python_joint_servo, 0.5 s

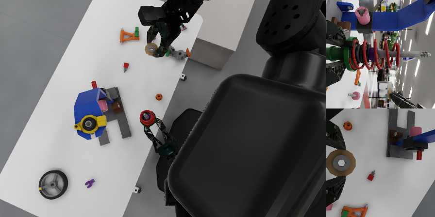R joints -37 -94 64 -128 -68 33 4, 344 -312 212, 36 32 -88, 68 -73 1, 52. L joints 4 15 -64 -51 -2 -58 31, 254 -56 111, 82 -57 1, -57 -82 2, 26. Camera 161 16 958, 7 -16 -98, -93 -38 0
right.servo_j([-0.653, -1.646, 1.124, -2.234, -1.182, 0.583, 0.063])
right.gripper.move(0.052)
left.servo_j([0.068, 0.264, -1.115, -0.890, -0.027, -1.008, 0.545])
left.gripper.move(0.026)

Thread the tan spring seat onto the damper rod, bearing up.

right.servo_j([-0.697, -1.630, 1.063, -2.371, -1.165, 0.705, 0.087])
right.gripper.move(0.011)
left.gripper.move(0.000)
